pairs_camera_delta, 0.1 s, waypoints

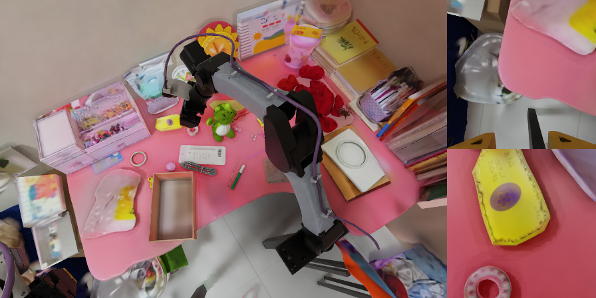R -119 -126 729, -50 30 81, 10 -91 40, 83. L -301 245 399, -28 9 96, 75 -60 27, 24. Camera 702, 0 -40 -92

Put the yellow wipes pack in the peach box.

R: position x=-10 y=+8 z=+18 rotation rx=-0.1 ry=+0.4 rz=+0.6 grip=+1 | L: position x=+0 y=+0 z=+0 rotation rx=+0.1 ry=+0.3 rz=+0.6 grip=-1
